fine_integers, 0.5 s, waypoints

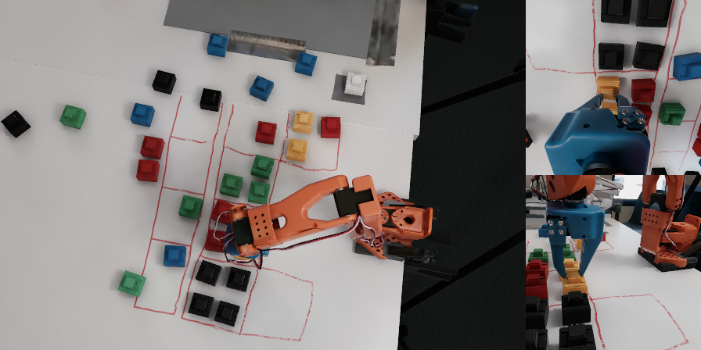R 201 71 37, 0 -3 -100, 100 -6 0, 16. Camera 150 212 896, 4 -29 -96, -99 -15 0
20135,7106,3662,22678,21415,-312,1594

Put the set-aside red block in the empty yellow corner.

19862,5676,6143,22694,21337,-139,2750
